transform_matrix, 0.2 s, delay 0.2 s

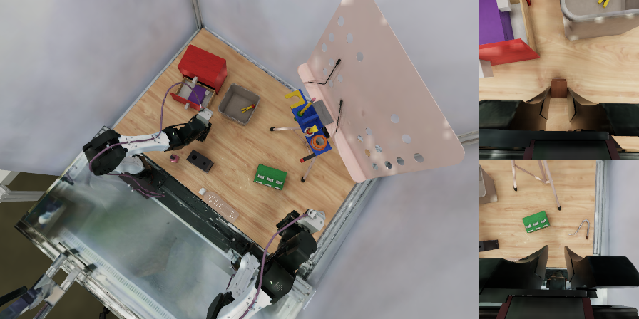R 221 -313 286, 74 1 -67, 1 -100 0, 34. L 328 204 31, 71 3 -70, 4 -100 0, 32. Camera 170 -107 1087, 13 8 -99, 60 -80 1
right matrix: 0.672 0.010 0.741 0.221 0.004 -1.000 0.010 -0.313 0.741 -0.004 -0.672 0.286; gripper: 0.034
left matrix: 0.703 0.038 0.710 0.328 0.029 -0.999 0.025 0.204 0.710 0.003 -0.704 0.031; gripper: 0.032

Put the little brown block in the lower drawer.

right matrix: 0.671 0.011 0.742 0.221 0.005 -1.000 0.011 -0.313 0.742 -0.004 -0.671 0.286
left matrix: 0.703 0.039 0.710 0.330 0.030 -0.999 0.026 0.203 0.711 0.003 -0.703 0.033; gripper: 0.000
